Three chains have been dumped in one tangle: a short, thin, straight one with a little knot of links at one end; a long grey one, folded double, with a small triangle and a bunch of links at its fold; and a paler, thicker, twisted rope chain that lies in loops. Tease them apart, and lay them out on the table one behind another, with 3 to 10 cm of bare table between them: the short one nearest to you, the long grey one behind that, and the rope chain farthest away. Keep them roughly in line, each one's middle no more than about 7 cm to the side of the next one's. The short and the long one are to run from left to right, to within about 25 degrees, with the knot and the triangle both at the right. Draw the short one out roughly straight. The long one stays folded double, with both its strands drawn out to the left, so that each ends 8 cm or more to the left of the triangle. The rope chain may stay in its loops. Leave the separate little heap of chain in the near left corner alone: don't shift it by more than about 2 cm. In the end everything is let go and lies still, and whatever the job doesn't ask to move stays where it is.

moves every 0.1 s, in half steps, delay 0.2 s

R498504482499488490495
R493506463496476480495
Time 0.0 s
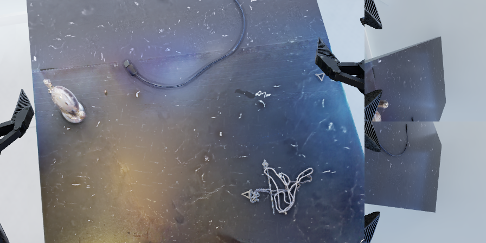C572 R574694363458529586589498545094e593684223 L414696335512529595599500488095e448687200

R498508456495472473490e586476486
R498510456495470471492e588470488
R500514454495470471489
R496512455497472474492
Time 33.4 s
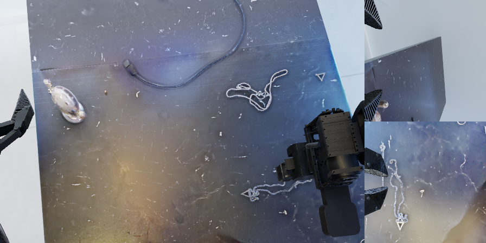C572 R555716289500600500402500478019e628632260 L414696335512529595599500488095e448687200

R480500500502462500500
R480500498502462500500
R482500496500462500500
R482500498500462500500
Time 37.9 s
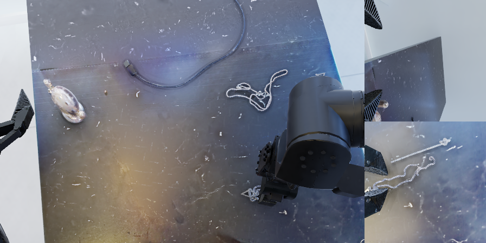C572 R543724285500600500479500402024e605621279 L414696335512529595599500488095e448687200

R500502496498500500484
R501502492
R501502492
R501502492
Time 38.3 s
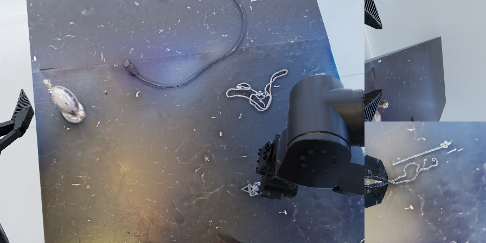C572 R543724286500600501478501402002e605620280 L414696335512529595599500488095e448687200

R478480494498512500498
R458460494498522500498
R451464511502526500498
R459482512502526500498
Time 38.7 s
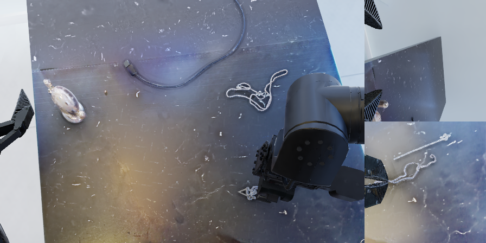C572 R539720284500600499470499405002e602620280 L414696335512529595599500488095e448687200

R469490507502522498498
R485494505500512498498
R487496505500508500498
R484496504500512500498
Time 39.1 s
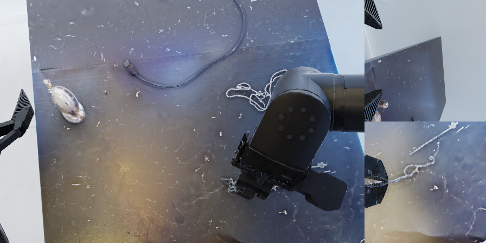C572 R532717285500600500456500410002e598617282 L414696335512529595599500488095e448687200

R484496504502512500498
R485496505502510500498
R488496501500508500498
R486496503500508500498
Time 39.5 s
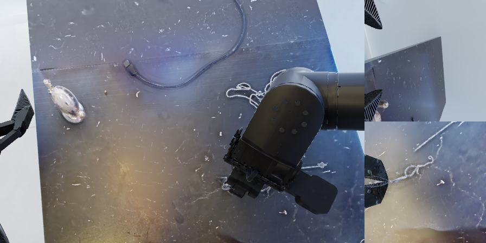C572 R529717286500600500448500414002e596617283 L414696335512529595599500488095e448687200

R485496505500510500498
R492496503500506500498
R498498502
hold
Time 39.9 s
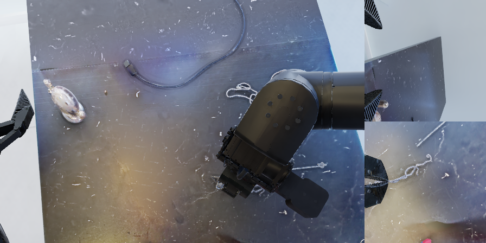C572 R526716286500600499444499417002e595616283 L414696335512529595599500488095e448687200

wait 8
R493498507500516500498
R485498513500534500498
R482502516502540500498
R485504515500538500498
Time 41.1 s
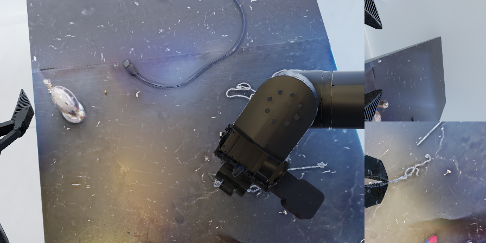C572 R524715287500600500434500425002e595617283 L414696335512529595599500488095e448687200

R487504509498538500498
R487504511500538498498
R487504511498538500498
R485502511498538500498
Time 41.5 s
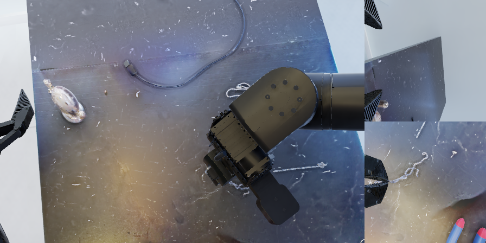C572 R520715291500600501415501448002e595618283 L414696335512529595599500488095e448687200

R487502515500538500498
R487502515500536502498e507526495
R491502511498538500498e509528495
R493504509498540502498
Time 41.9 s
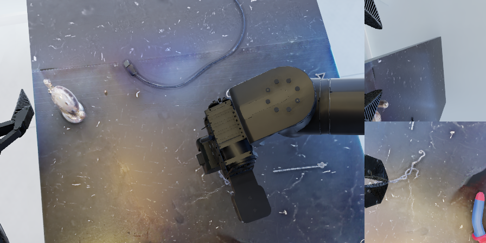C572 R517715295500600501404501473002e595621283 L414696335512529595599500488095e448687200

R495504510498538502498
R499504512498538500498
R499502514500538500498
R499502512500536502498
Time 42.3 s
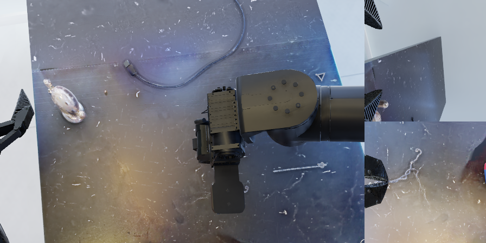C572 R516715300501600501400500507002e596625282 L414696335512529595599500488095e448687200

R499502512498536502498
R501502514498538500498
R500502516500538500498
R499502512500536502498
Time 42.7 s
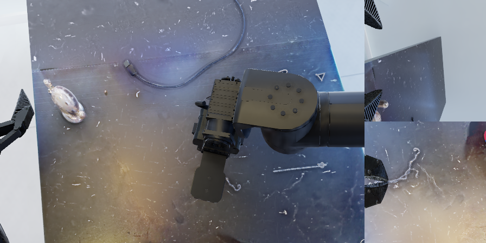C572 R516715303500600501405500532002e596626282 L414696335512529595599500488095e448687200

R501502510498538502498
R503502510498538500498e494526495
R503504508500536500498e494526495
R503506506498536502498
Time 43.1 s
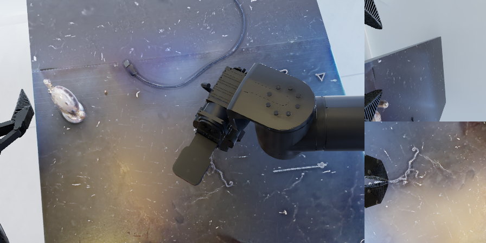C572 R518715307501600501418500558002e596629281 L414696335512529595599500488095e448687200

R508504505498536502498
R509502509500538502498
R518504506500538502498
R526504504500538500498
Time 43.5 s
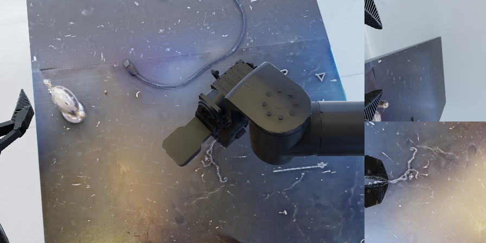C572 R520716310500600501438500579002e595633280 L414696335512529595599500488095e448687200

R536506499498538500498
R543506496500536502498
R549506495500538502498
R551508491498538500498
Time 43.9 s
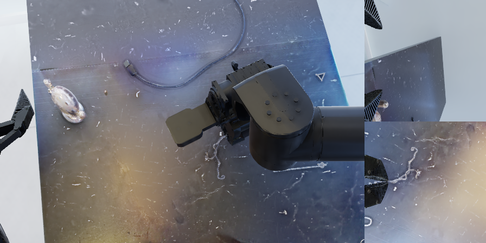C572 R528716311500600501466499594002e597636279 L414696335512529595599500488095e448687200

R551508493498538500498
R551510493500538500498
R558512498500522500498
R563514496498506502498
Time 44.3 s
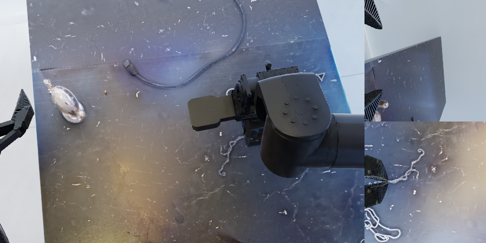C572 R537717311500600501491499600002e602638276 L414696335512529595599500488095e448687200

R566514502
R558514504
R546512502
R526508499
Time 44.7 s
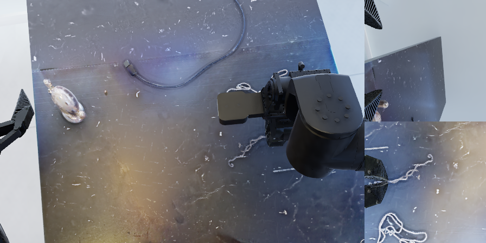C572 R548719311500600500493500600002e610639272 L414696335512529595599500488095e448687200

R520506498e515510485
R520506500e515510485
R524510498
R522508500
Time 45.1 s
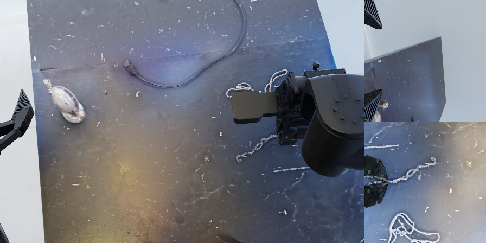C572 R553720312500600500493500600002e614639269 L414696335512529595599500488095e448687200

R518506500
R518506500
R518504502
R516504502
